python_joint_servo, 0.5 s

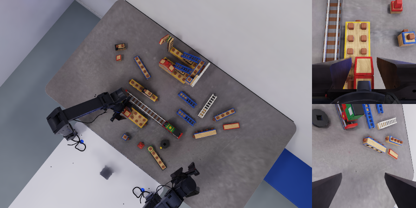R joints -14 53 48 -44 -12 97, 271 -329 183, 65 7 -76, 74 -31 60, 76. L joints -23 99 66 -44 28 -114, 295 100 82, -1 -51 -86, -100 1 0, 44. Camera 296 -116 1526, 10 9 -99, 61 -79 -1
right.servo_j([-0.251, 0.930, 0.833, -0.768, -0.209, 1.701])
right.gripper.move(0.076)
left.servo_j([-0.402, 1.731, 1.154, -0.771, 0.481, -1.986])
left.gripper.move(0.044)

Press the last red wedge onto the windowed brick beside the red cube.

left.servo_j([-0.332, 1.672, 1.237, -0.907, 0.497, -1.958])
